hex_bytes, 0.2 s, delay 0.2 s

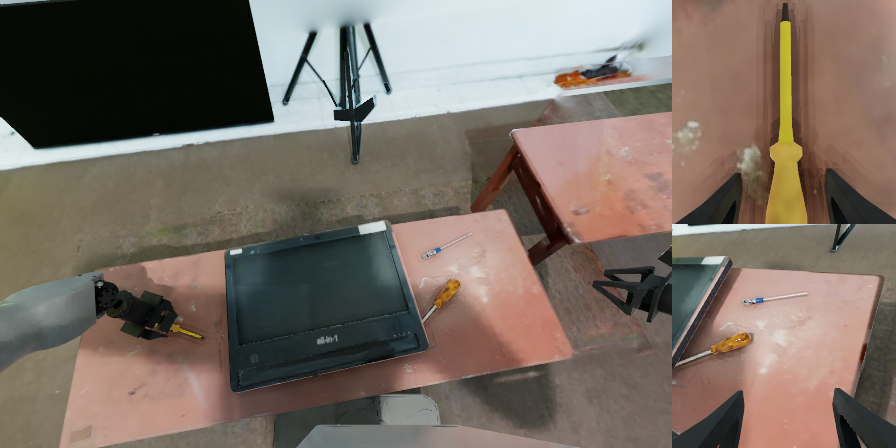R 565 671 227, -58 58 57, 81 32 50, 55. L -436 878 178, 32 94 -11, -32 0 -95, 50. Base. Camera 898, 0 88 47, 100 0 0

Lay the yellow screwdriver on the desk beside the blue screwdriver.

80080080080080080063180180082E800800800700800800800
